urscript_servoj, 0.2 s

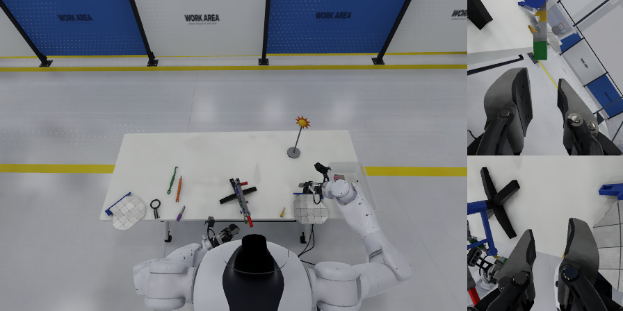R joints -56 -31 59 -90 15 16 49, 492 -282 157, 46 55 -70, -9 -75 -65, 29. L joints 69 -57 -19 -63 28 -49 38, 313 50 37, 51 -85 13, -56 -21 80, 23. Camera -94 26 1335, 55 3 -84, 2 -100 -3
servoj([-0.9820, -0.5461, 1.0243, -1.5789, 0.2635, 0.2777, 0.8486]) # right
rq_move(193) # right
servoj([1.1977, -0.9962, -0.3306, -1.0985, 0.4819, -0.8555, 0.6698]) # left
rq_move(205) # left

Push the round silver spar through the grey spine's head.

servoj([-0.9929, -0.5212, 1.0664, -1.5897, 0.2072, 0.3017, 0.8731]) # right
rq_move(190) # right
servoj([1.1983, -0.9971, -0.3319, -1.0966, 0.4840, -0.8553, 0.6740]) # left
rq_move(204) # left
